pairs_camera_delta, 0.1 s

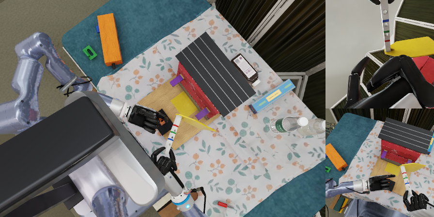R 15 131 799, 1 -83 56, -77 -36 -52, 14, tips -36 77 127, -36 115 133, -33 84 80, -50 84 71, -68 90 65. L -9 38 853, 68 -23 -70, 74 27 62, 42, tips 47 60 130, 50 122 137, 39 83 80, 54 85 69, 70 91 59. Camera 1108, 0 -16 -99

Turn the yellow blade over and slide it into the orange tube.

R: position x=+0 y=+0 z=+0 grip=-14 index index_x=+0 index_y=+0 index_z=+0 | L: position x=+6 y=+8 z=-4 rotation rx=-3.2 ry=+1.3 rz=+0.3 grip=-2
